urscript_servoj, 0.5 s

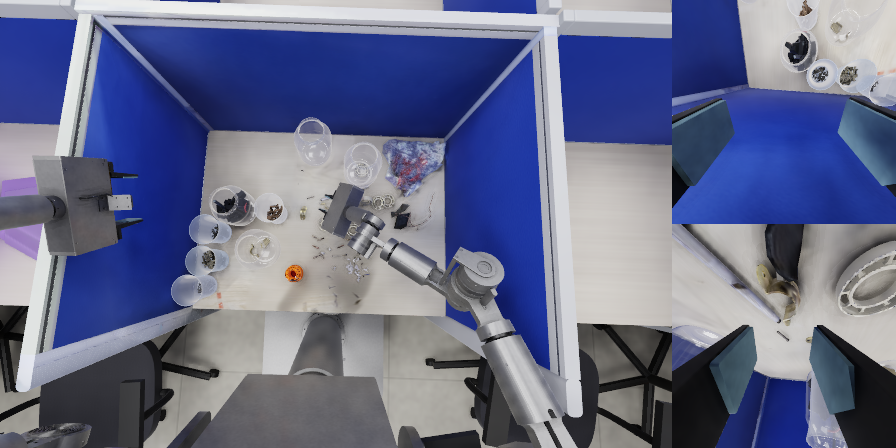R joints -29 103 -5 -39 -111 -36 -13, 517 -16 60, 31 45 -84, -92 38 -13, 41. L joints -74 99 119 -108 -32 -50 -47, 452 372 420, 29 -3 -96, -96 -1 -29, 82. Camera 343 -50 982, 12 0 -99, 2 -100 0
servoj([-0.5078, 1.7919, -0.0839, -0.6866, -1.9364, -0.6357, -0.2216]) # right
rq_move(127) # right
servoj([-1.2869, 1.7227, 2.0847, -1.8924, -0.5502, -0.8760, -0.8260]) # left
rq_move(0) # left

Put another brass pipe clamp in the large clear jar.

servoj([-0.5826, 1.8265, 0.0652, -0.4485, -1.7052, -0.5730, -0.6629]) # right
rq_move(142) # right
